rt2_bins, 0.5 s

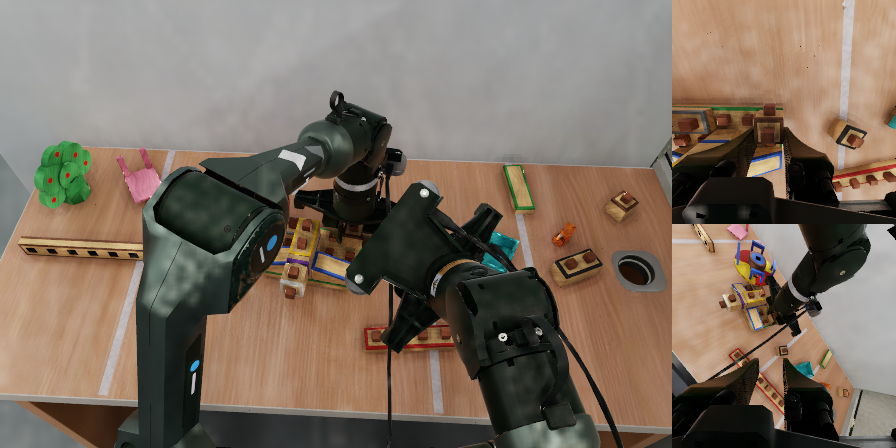R 200 -107 202, 62 14 -77, 69 -57 45, 27. L 343 -30 48, 1 0 -100, -14 -99 0, 31. Camera -112 -31 712, 58 3 -81, 6 -100 0

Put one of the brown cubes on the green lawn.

0 128 128 128 128 128 128 183 123 129 117 133 136 128 255
